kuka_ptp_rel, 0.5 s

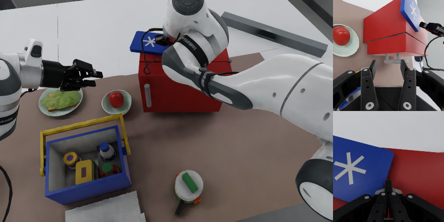R joints 23 22 -3 -81 -19 133 39, 762 -162 304, 58 -5 -82, -12 -99 -2, 0. L joints -44 9 31 -101 -64 120 20, 647 121 309, 22 -78 -59, -14 -62 77, 51. Camera 135 9 834, 54 -13 -83, -23 -97 0

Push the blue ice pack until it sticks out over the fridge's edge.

R: PTP_REL {A1 -0.17, A2 -0.33, A3 0.09, A4 1.29, A5 0.48, A6 -1.56, A7 -1.06}
R: GRIP(0.0)
L: PTP_REL {A1 5.44, A2 9.06, A3 -4.76, A4 4.62, A5 -23.63, A6 -1.46, A7 4.02}
L: GRIP(50.2)
